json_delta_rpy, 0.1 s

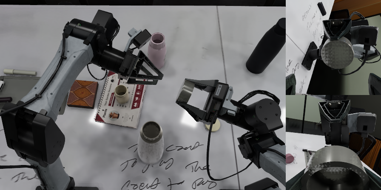R 240 -60 295, 34 93 14, 90 -37 22, 59. L 275 18 309, -31 -92 -23, -33 -12 93, 85. Camera -47 33 900, 42 2 -91, 2 -100 -1

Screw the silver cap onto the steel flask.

{"right": {"position": {"x": -0.4, "y": 0.4, "z": -0.1}, "rotation": {"roll": -0.1, "pitch": 0.0, "yaw": -0.1}, "grip": 0.18}, "left": {"position": {"x": 0.1, "y": 0.1, "z": -0.6}}}
